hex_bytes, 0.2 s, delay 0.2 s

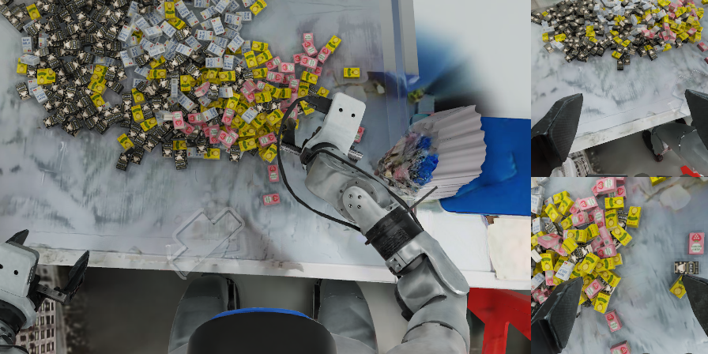R 76 988 249, -6 83 55, 91 28 -32, 82. L -281 879 66, 29 58 76, 94 -2 -34, 82. Camera 1076, 0 98 18, 100 0 0

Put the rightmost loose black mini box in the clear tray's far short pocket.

7C58A680B6C37B57BD000800800800800800800000
